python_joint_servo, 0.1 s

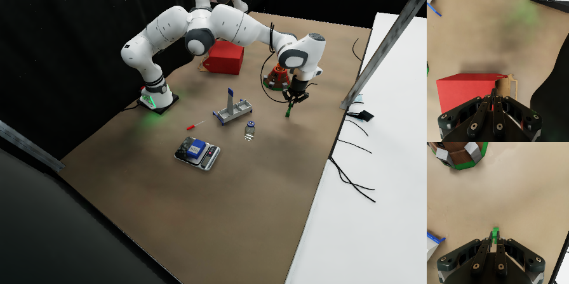R joints 14 60 15 -58 -14 116 -73, 719 -231 76, 0 -1 -100, 98 19 0, 13. L joints -53 19 -35 -114 17 128 -25, 62 -69 186, 3 1 -100, -95 -32 -3, 4. Camera 811 -1087 771, -37 48 -80, 84 54 -6
right.servo_j([0.247, 1.053, 0.260, -1.005, -0.243, 2.028, -1.278])
right.gripper.move(0.013)
left.servo_j([-0.923, 0.324, -0.605, -1.997, 0.290, 2.237, -0.439])
left.gripper.move(0.004)

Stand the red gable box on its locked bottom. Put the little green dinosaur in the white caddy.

right.servo_j([0.233, 0.967, 0.273, -1.070, -0.238, 2.005, -1.297])
right.gripper.move(0.000)
left.servo_j([-0.778, 0.273, -0.670, -2.000, 0.043, 2.240, -0.190])
left.gripper.move(0.000)
